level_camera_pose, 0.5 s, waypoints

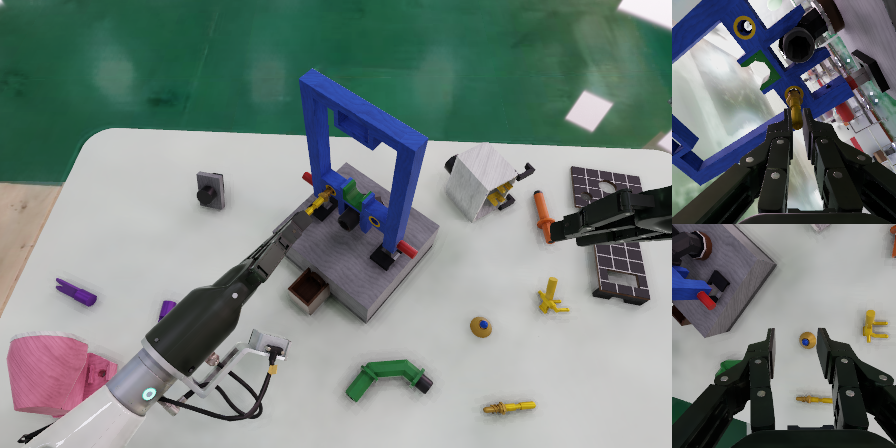R 261 429 221, -36 89 27, 93 38 0, 34. L -65 494 280, 65 -1 76, -42 83 37, 9. Camera 651, -3 87 49, 100 3 0
R565607305464589527593538500034 L484624320565499576458583537009

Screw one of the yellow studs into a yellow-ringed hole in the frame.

R565607305464589527593538500035 L485624321564499577458583537000
